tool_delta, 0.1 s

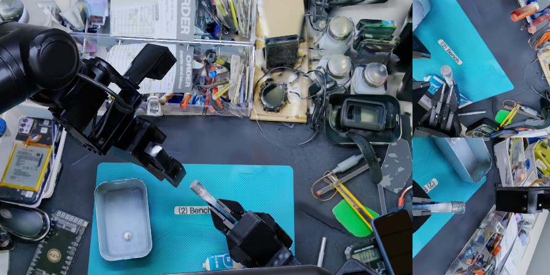R 27 1043 133, -57 57 59, 67 -9 73, 9. L -58 979 186, 49 80 -35, 70 -60 -39, 29. Camera 1118, 0 97 24, 100 0 0

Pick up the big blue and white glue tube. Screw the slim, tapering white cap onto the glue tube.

R491527500505479502491 L465487508525501505496
